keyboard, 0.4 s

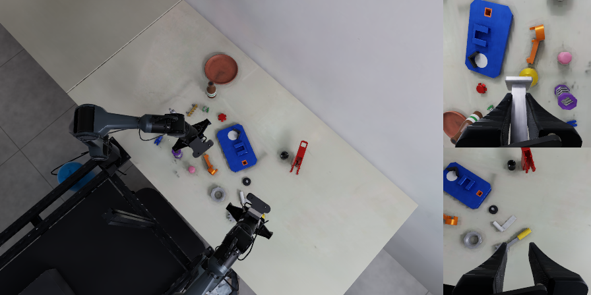R 103 1117 83, 27 89 38, 81 0 -58, 29. L -92 1180 358, 24 97 8, -77 24 -59, 18. Camera 1337, 0 96 27, 100 0 0

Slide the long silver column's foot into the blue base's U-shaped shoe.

R> x1 L> d17 f7 w7 i9 e14 x18
